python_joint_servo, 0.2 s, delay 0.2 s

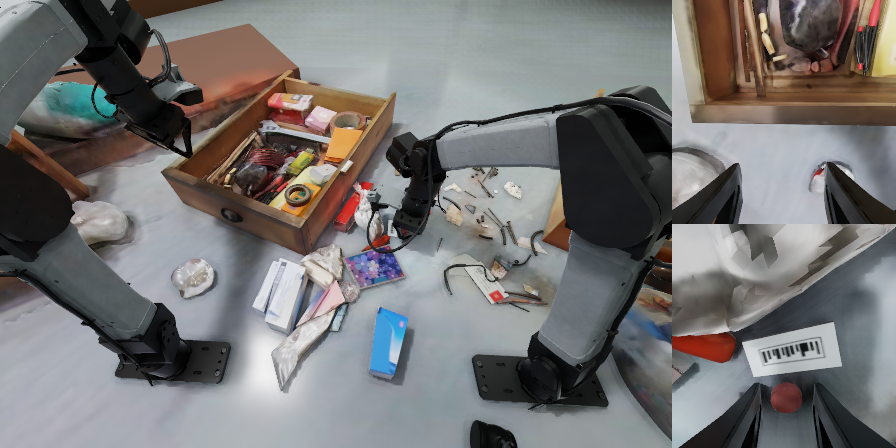R joints 31 112 73 -48 -4 -40, 306 -128 14, 2 9 -100, 94 -33 -1, 33. L joints 4 98 106 -86 0 27, 341 348 228, 20 1 -98, -39 -91 -9, 52. Camera -86 -7 557, 60 7 -80, 6 -100 -4
right.servo_j([0.540, 1.947, 1.282, -0.836, -0.071, -0.690])
right.gripper.move(0.033)
left.servo_j([0.066, 1.714, 1.849, -1.504, -0.004, 0.478])
left.gripper.move(0.052)

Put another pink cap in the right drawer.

right.servo_j([0.541, 1.953, 1.282, -0.837, -0.065, -0.689])
right.gripper.move(0.020)
